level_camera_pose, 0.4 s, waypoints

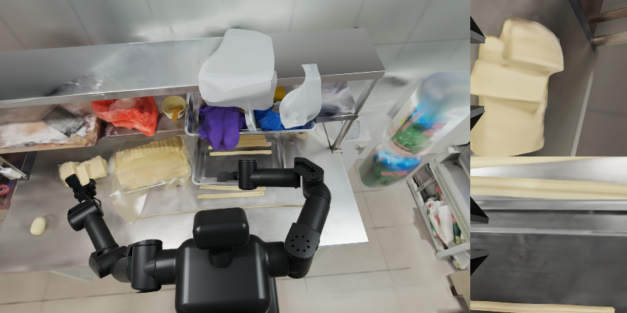R 23 1299 647, -2 90 43, -2 -43 90, 27. L -782 1301 605, -49 53 69, 82 0 58, 63. Camera 1373, -1 86 51, 100 1 0
R506825412498590543498457590027 L304825401451553569582500558063

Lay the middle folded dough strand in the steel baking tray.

R497825396500600503494497600027
